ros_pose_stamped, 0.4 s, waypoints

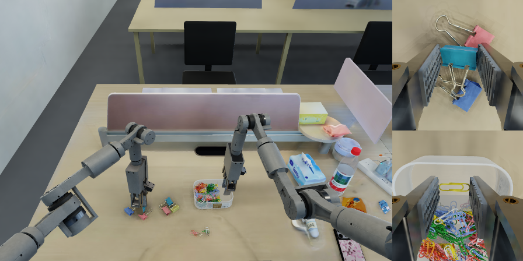R 583 -126 54, 0 7 -100, -100 -7 -1, 27. L 520 192 27, -21 -1 -98, -96 21 21, 33. Camera -91 15 918, 76 -2 -65, -2 -100 1
right_pose: {position: {x: 0.5829, y: -0.1256, z: 0.0544}, orientation: {x: -0.731, y: 0.682, z: 0.024, w: 0.028}}
right_gripper: {position: 0.0273}
left_pose: {position: {x: 0.5204, y: 0.1916, z: 0.0271}, orientation: {x: 0.626, y: -0.772, z: -0.064, w: 0.087}}
left_gripper: {position: 0.0327}

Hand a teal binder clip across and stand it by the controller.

right_pose: {position: {x: 0.5822, y: -0.1219, z: 0.0235}, orientation: {x: -0.726, y: 0.686, z: 0.024, w: 0.024}}
right_gripper: {position: 0.0252}
left_pose: {position: {x: 0.5202, y: 0.1915, z: 0.0269}, orientation: {x: 0.626, y: -0.772, z: -0.064, w: 0.087}}
left_gripper: {position: 0.0284}
